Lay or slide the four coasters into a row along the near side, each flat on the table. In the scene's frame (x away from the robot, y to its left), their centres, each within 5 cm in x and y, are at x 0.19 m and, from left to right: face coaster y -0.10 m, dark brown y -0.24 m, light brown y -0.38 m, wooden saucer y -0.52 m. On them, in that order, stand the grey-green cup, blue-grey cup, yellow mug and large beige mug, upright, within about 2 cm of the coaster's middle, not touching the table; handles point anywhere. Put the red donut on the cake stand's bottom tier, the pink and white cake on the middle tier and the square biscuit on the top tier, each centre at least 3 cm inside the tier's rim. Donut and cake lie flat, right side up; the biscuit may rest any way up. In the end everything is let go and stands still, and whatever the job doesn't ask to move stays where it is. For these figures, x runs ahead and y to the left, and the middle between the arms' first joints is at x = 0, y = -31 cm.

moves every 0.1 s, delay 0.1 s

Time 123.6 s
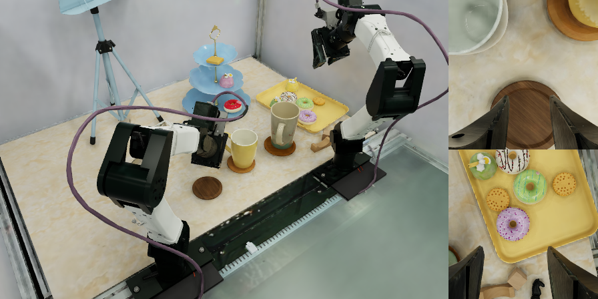C541 R583639515474571566593500537052 L496679442521574564595500470033

L494473506482520504500
L494479503479523505500
L493491499479522505500
L493498497481520504500
L494503493484517503500
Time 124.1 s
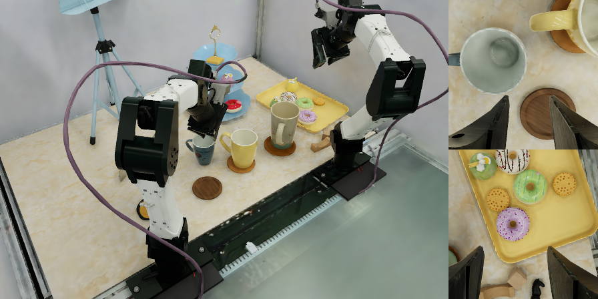C541 R583639515474571566593500537052 L494665453527583549588499453033

L495503493486514502500
L496502495489511501500
L496501497491509500500
L496501497492508500500
L497502494494507499500
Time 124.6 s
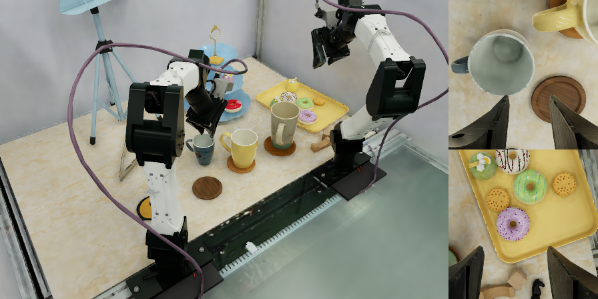C541 R583639515474571566593500537052 L493664455529589535582496443033

L497501496495506499500
L497500497495505499500
L497499499495505499500
L497501498496504498500
L497503494496503498500
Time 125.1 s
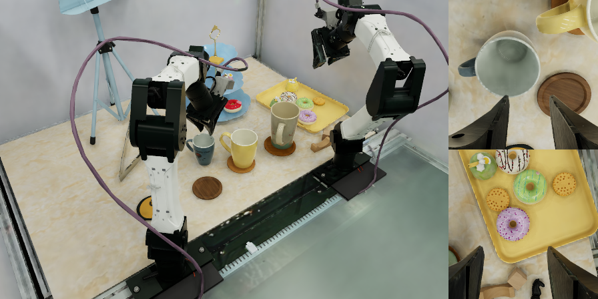C541 R583639515474571566593500537052 L492663457529590531579496439033

L498503492496502497500
L499502493497502497500
L499502494497502497500
L499502494497502497500
L499502495497502498500
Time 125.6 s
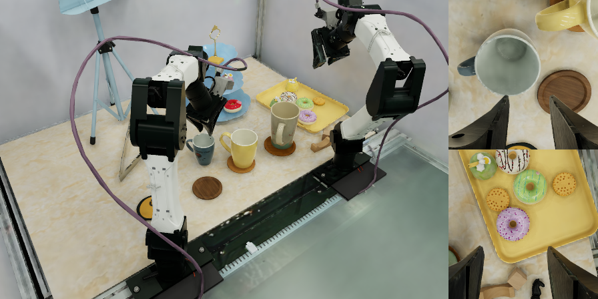C541 R583639515474571566593500537052 L492664457529591530579495438033

L500502496
L501501498
hold
hold
hold
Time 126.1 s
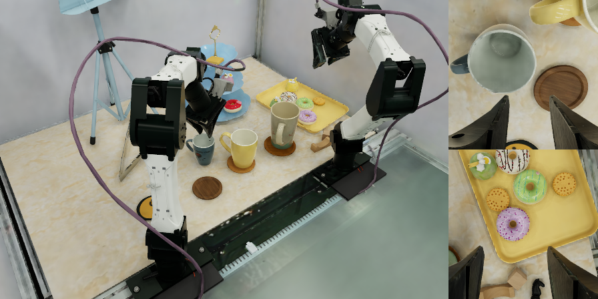C541 R583639515474571566593500537052 L492664455532591527577491437033

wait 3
L504510503
L508520505
L511529506501499500500
L511534506
L511532504
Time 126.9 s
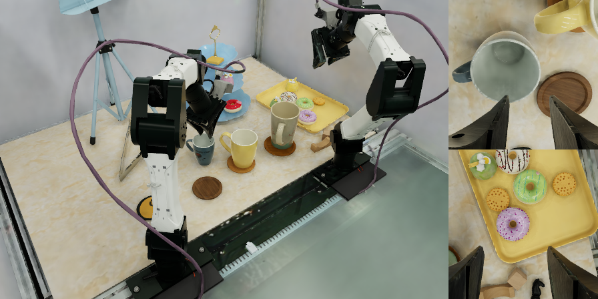C541 R583639515474571566593500537052 L492668457532591527577491437033

L510526506
L508521505
L506519503
L505518501
L504516500
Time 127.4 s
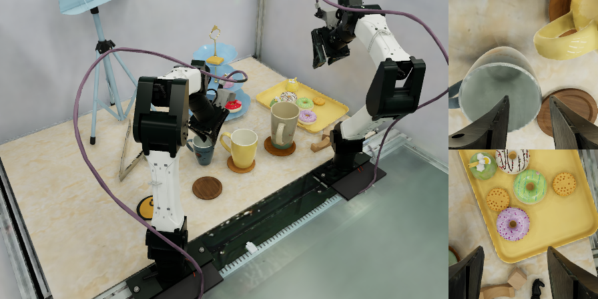C541 R583639515474571566593500537052 L494675458533590528577491437033

L504516499
L504516499
L504517498
L504516498
L504513497
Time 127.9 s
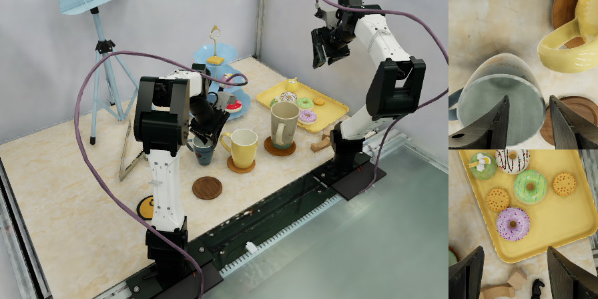C541 R583639515474571566593500537052 L495678459533590528577492437033

L503510497
L503509496
L503509496
L503509495
L502507496
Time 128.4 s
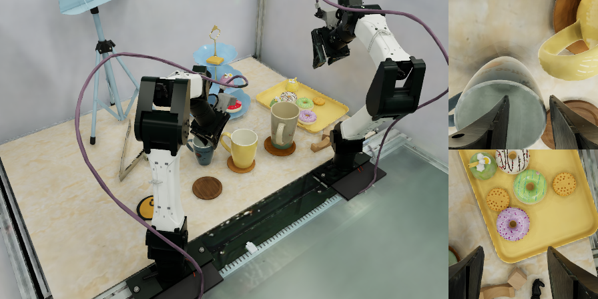C541 R583639515474571566593500537052 L495680459533590528577492437033

L501504498
hold
hold
hold
hold
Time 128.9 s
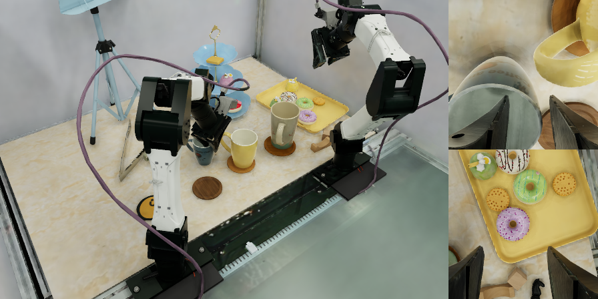C541 R583639515474571566593500537052 L496681459531591528578492438033

hold
hold
L500499499500500500466
L500499500500500500466
L500499500500500500479
L500499500500500500493
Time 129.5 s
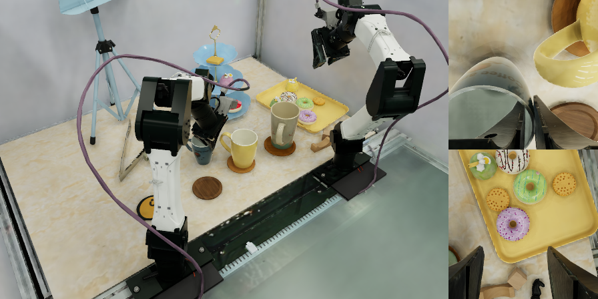C541 R583639515474571566593500537052 L496681458531591528578492438007

L500499500500500500493
L500499500500500500493
L501481507503500500493
L502464515506500499493
L502464512505500499493
L501469510505500499493
L500481501502500500493
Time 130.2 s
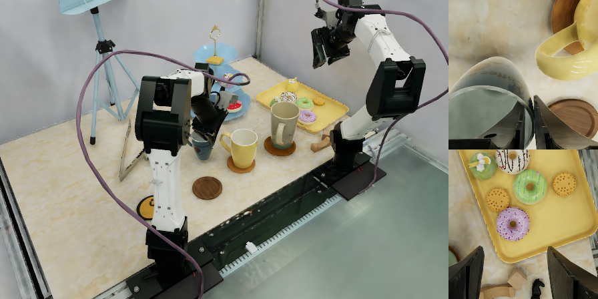C541 R583639515474571566593500537052 L496677460531590529578493438007

L499487493499500500493
L499486493499500500493
L500485497
L500484501
L501483504504500499493
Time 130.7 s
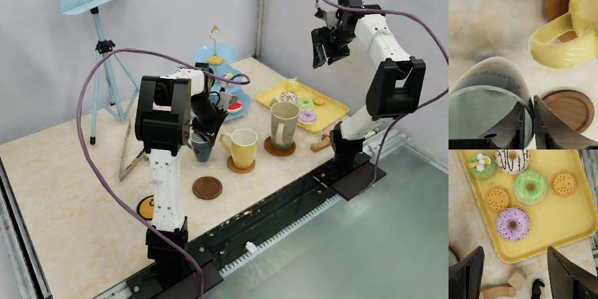C541 R583639515474571566593500537052 L495677457531592525578491438007

L501483505505500499493
L501483506505500499493
L501483506505500499493
L501483506505500499493
L501484506505500499493
L501488505504500499493
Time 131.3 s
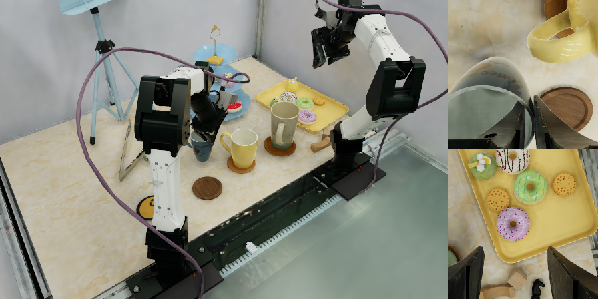C541 R583639515474571566593500537052 L495675457531592526578491438007

L501495503
hold
L500504500
L500504500
L500503500
L500503500
L500503500
L500503500
L501503500
L500503500
L500503500
L502503491
L503503482
L505502469
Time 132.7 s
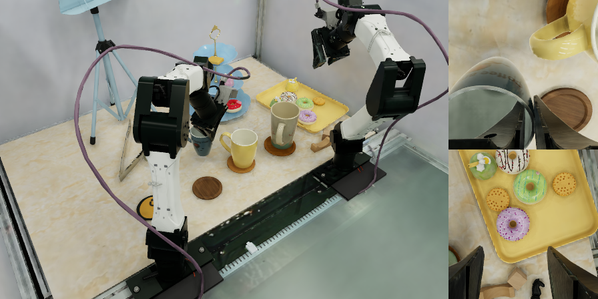C541 R583639515474571566593500537052 L496672458531591529578493438007

L506499459
L507493457
L506492460503500500493
L505496461
L503500461
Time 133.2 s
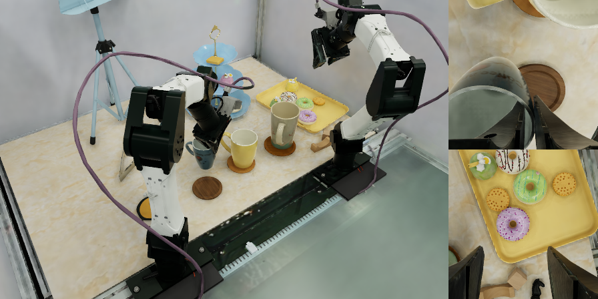C541 R583639515474571566593500537052 L498672444533591526577490437007

L500503472
L500504475501498502493
L499505478501498502493
L499507477501498503493
L498510482
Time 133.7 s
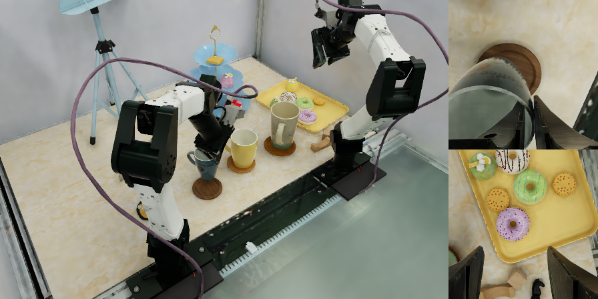C541 R583639515474571566593500537052 L500672432533591526577490437007

L497513489501498502493
L497514493
L497515497
L497513499
L497513500503499502493
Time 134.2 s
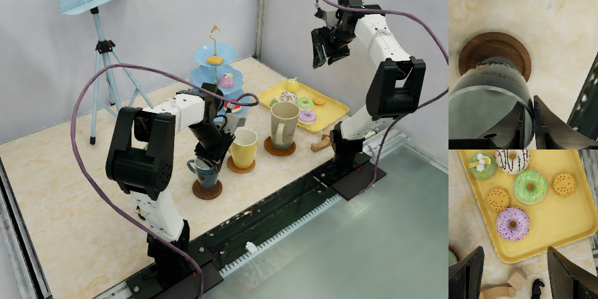C541 R583639515474571566593500537052 L501675428533591526577490438007

L497512500502499502493
L497512500
L498512501
L498511500
L497510499
